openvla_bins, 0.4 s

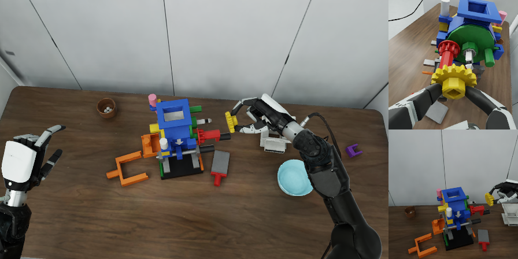R 114 -23 884, -82 37 43, -26 -92 31, 27, tips -4 132 180, -6 177 177, -16 123 108, -30 128 112, -51 130 118. L -350 33 828, 52 -29 80, 31 -81 -50, 67, tips 53 118 170, 49 205 164, 39 129 100, 54 131 101, 76 130 103. Camera 1005, 0 -44 -90

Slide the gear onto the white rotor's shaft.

121 124 145 80 124 139 0 128 128 128 128 128 128 128 128 128 128 128 128 128 128 128 128 128 128 128 128 128 192 128 128 128 128 128 128 128 128 128 128 128 128 128 128 128
